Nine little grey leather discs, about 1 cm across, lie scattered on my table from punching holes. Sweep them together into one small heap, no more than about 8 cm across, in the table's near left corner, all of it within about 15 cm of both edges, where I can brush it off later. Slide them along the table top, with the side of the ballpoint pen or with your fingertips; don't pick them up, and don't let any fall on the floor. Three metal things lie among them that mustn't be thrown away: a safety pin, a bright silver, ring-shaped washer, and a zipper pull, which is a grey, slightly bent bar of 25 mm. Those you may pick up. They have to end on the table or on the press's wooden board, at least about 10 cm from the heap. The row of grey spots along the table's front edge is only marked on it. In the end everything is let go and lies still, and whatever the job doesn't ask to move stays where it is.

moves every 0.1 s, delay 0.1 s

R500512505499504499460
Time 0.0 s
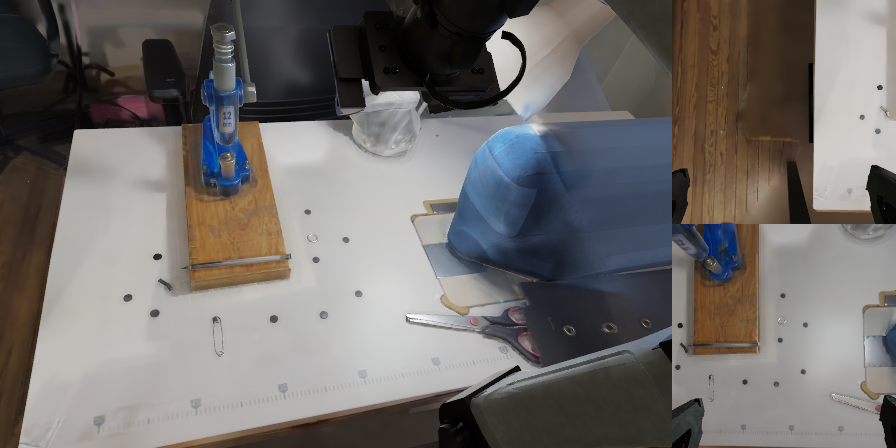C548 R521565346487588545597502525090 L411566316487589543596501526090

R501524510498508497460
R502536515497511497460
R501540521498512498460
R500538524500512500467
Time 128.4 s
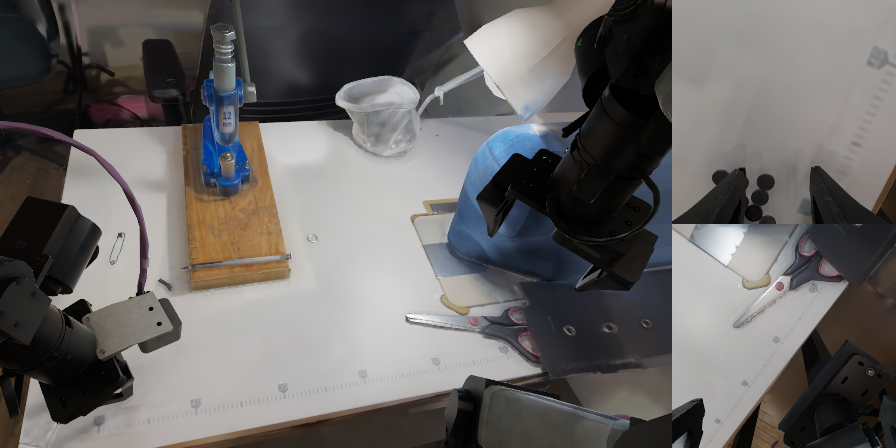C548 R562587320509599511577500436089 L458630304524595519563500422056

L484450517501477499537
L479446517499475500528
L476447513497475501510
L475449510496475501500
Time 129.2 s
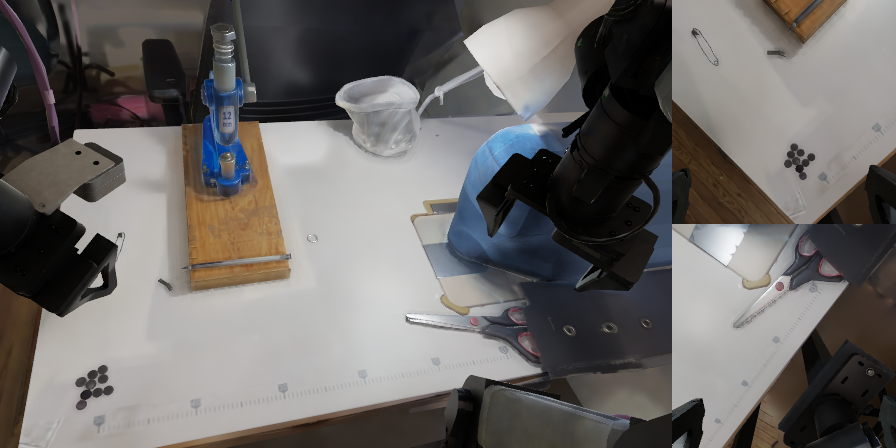C548 R562587320509599511577500436089 L448594318516593534590501456088

L487492498494488502500
L491505493494494502500
L493506496496496502500
L493504499498497503500
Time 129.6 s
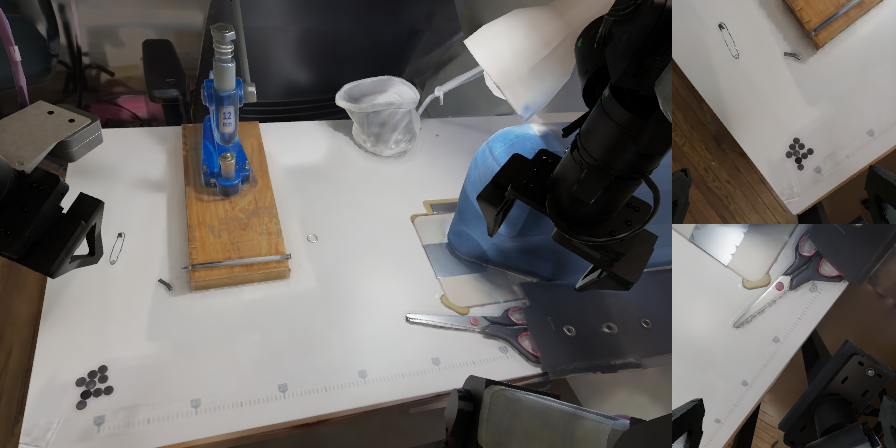C548 R562587320509599511577500436089 L447591318514594532593499463088

L493504501498498503500
L494504501499498502500
L496503501
L498500501
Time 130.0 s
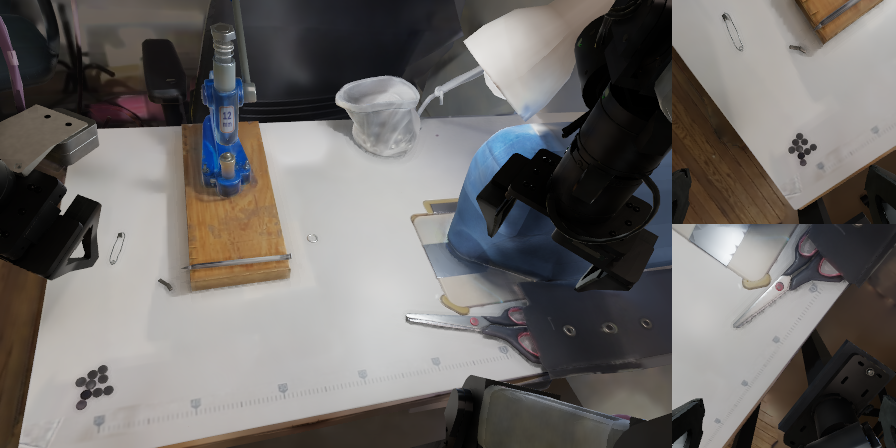C548 R562587320509599511577500436089 L445592318511595530594500465088

hold
hold
hold
hold
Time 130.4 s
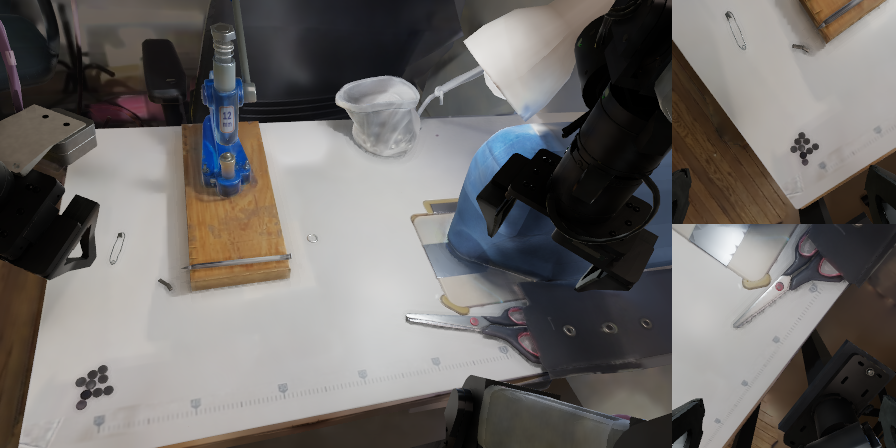C548 R562587320509599511577500436089 L445592318511595531594500466088

hold
hold
hold
hold
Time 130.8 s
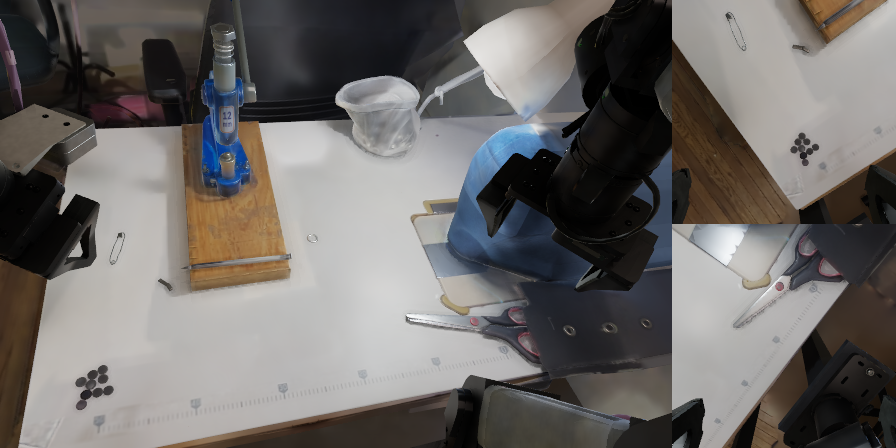C548 R562587320509599511577500436089 L445592318511595531594501466088

hold
hold
hold
hold
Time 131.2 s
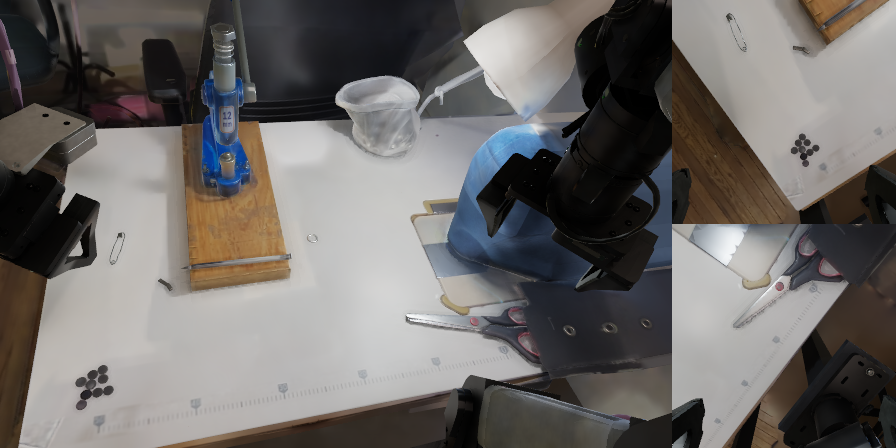C548 R562587320509599511577500436089 L445592318511594531594501466088

hold
hold
hold
hold
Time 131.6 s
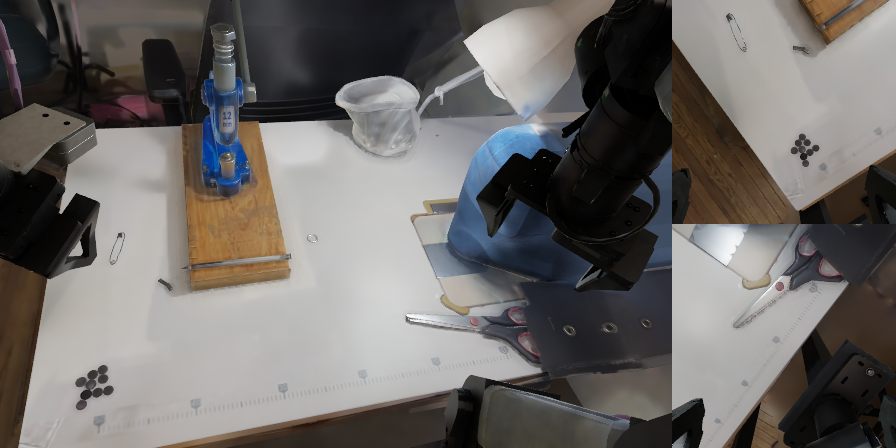C548 R562587320509599511577500436089 L445592318511594531594501466088

done
